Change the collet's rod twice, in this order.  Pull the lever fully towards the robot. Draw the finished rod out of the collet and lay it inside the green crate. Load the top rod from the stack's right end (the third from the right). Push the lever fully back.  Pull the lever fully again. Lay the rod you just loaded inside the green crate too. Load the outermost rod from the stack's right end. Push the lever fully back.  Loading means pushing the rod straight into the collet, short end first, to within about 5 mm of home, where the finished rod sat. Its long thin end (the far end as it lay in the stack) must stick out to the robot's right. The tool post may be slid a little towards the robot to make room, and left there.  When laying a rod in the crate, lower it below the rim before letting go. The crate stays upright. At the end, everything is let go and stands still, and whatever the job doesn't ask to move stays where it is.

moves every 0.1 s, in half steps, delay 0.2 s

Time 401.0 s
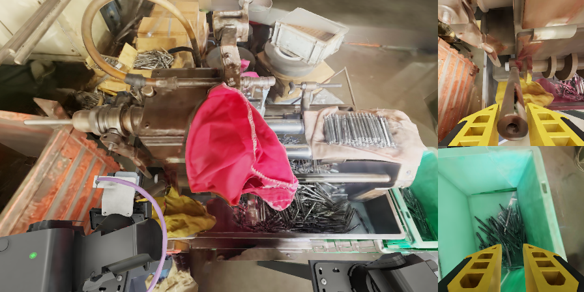C562 R692668299522585549597486482040 L452615279498575566600506496026

R398404424480506516534
R385422413476506517523
R370442403473506521507
R354458401471504525500
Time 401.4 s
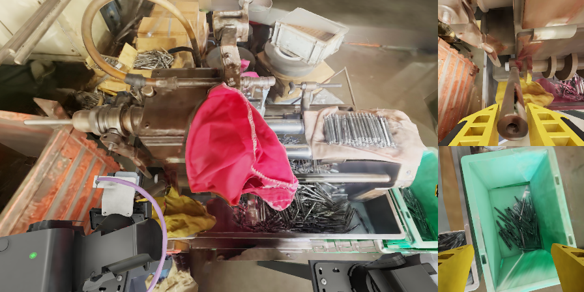C562 R675652290515588544598493480092 L452615279498575566600506496026

R346464400469502525500
R349486431470490519500
R352508457470480513500
R356528472471470509500
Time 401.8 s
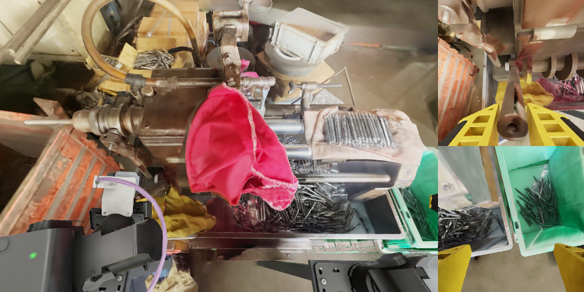C562 R652643278506594535598502479093 L452615279498575566600506496026

R356534478471464507500
R365532469473464503500
R378528460474464497500
R398542479486456500500
